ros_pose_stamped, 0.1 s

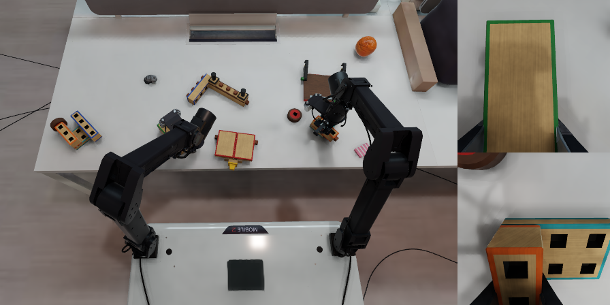R 387 -295 32, 0 -1 -100, 66 -75 0, 31. L 343 208 43, 39 34 -85, 65 -76 -1, 63. Camera -42 57 907, 36 -1 -93, -1 -100 1
right_pose: {position: {x: 0.3872, y: -0.2947, z: 0.0322}, orientation: {x: 0.936, y: 0.351, z: -0.003, w: 0.002}}
right_gripper: {position: 0.0312}
left_pose: {position: {x: 0.3435, y: 0.2077, z: 0.0433}, orientation: {x: -0.904, y: -0.330, z: -0.252, w: 0.098}}
left_gripper: {position: 0.0631}

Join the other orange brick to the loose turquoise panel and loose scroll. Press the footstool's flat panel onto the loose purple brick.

right_pose: {position: {x: 0.3875, y: -0.2929, z: 0.0430}, orientation: {x: 0.938, y: 0.347, z: -0.001, w: -0.001}}
right_gripper: {position: 0.0000}
left_pose: {position: {x: 0.3462, y: 0.2083, z: 0.0521}, orientation: {x: -0.907, y: -0.327, z: -0.250, w: 0.093}}
left_gripper: {position: 0.0226}
